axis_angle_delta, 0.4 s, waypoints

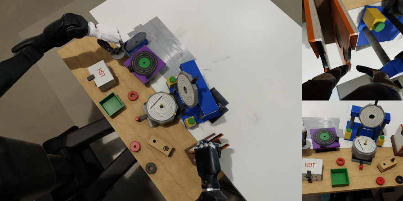R 596 -246 152, 58 32 -75, -6 94 35, 11, tips -19 89 179, -20 123 189, -27 87 128, -44 92 126, -64 97 121. L 501 288 103, -7 -26 -96, 97 -24 -1, 18, tips -2 105 163, -4 149 168, 13 111 115, 30 104 112, 46 110 111. Camera 399 -187 917, 13 24 -96, 85 -52 -1

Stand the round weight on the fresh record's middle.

right position: 0.0 0.0 0.0; rotation: -0.68 0.69 -0.26 0.1; gripper: 1.6; thumb: 0.0 0.1 0.0; index: 0.0 0.0 0.0
left position: 4.1 -4.4 5.3; rotation: 0.14 -0.35 0.93 2.3; gripper: 0.0; index: 0.0 0.0 0.0
